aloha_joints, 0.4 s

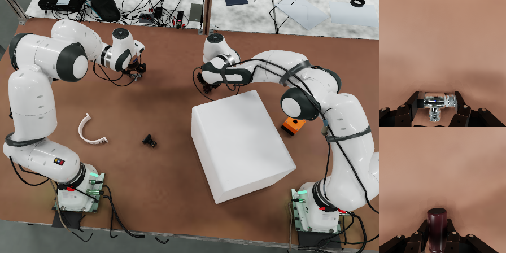R joints 35 54 9 -74 -8 127 65, 548 -27 18, 0 0 -100, -33 -94 0, 31. L joints -18 33 3 -118 5 157 -31, 602 381 14, 14 2 -99, 19 -98 1, 58. Camera -229 21 1134, 43 3 -90, 8 -100 1
[-0.318, 0.572, 0.050, -2.063, 0.094, 2.745, -0.534, 0.64, 0.615, 0.944, 0.158, -1.296, -0.137, 2.221, 1.142, 0.35]

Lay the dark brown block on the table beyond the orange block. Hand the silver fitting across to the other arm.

[-0.317, 0.436, 0.046, -2.091, 0.091, 2.636, -0.525, 0.19, 0.608, 0.846, 0.168, -1.310, -0.124, 2.133, 1.136, 0.00]
